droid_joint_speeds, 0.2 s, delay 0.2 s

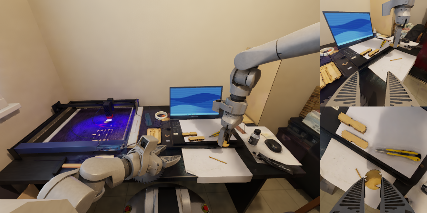R joints 35 -42 -139 -87 108 -65 6, 245 -291 89, 0 0 -100, 55 -83 0, 44. L joints 110 23 11 -151 -5 55 -24, 162 -16 107, 62 -63 -47, -71 -70 0, 74. Base. Camera -237 25 571, 87 1 -49, 0 -100 -2

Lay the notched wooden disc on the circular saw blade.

[0.00, 0.37, -0.03, 0.08, 0.26, 0.07, -0.01, 0.69, -0.26, -0.17, 0.45, 0.20, 0.14, 0.09, 0.24, 0.38, 0.000, 0.000, 0.00]
